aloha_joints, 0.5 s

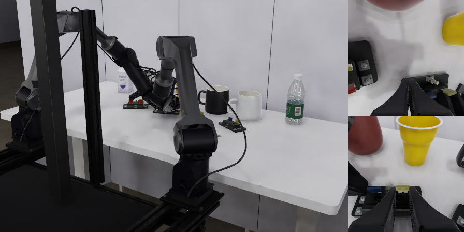R joints 47 128 -71 45 -36 -30, 432 56 30, 84 35 -42, 38 -92 -1, 16. L joints -16 115 -72 -34 29 -18, 432 128 19, 34 -37 -86, 39 -78 49, 0. Camera -826 -796 500, 79 53 -32, 56 -83 0
[-0.273, 2.005, -1.263, -0.589, 0.508, -0.321, 0.00, 0.820, 2.237, -1.244, 0.780, -0.627, -0.524, 0.16]

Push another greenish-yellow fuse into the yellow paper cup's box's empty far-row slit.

[-0.274, 1.994, -1.246, -0.613, 0.479, -0.299, 0.00, 0.815, 2.239, -1.251, 0.780, -0.653, -0.515, 0.00]
